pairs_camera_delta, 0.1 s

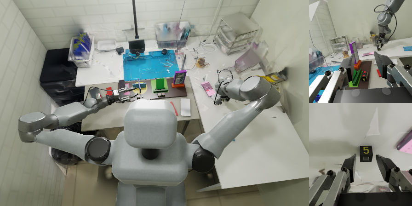R 513 -34 1308, 37 16 91, -64 -67 38, 41. L -115 -75 1133, 94 -31 12, 33 87 -36, 37. Camera 1140, 1 -50 -87

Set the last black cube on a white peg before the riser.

R: position x=+2 y=+2 z=+8 rotation rx=-0.1 ry=-0.1 rz=+0.0 grip=+1 | L: grip=+1
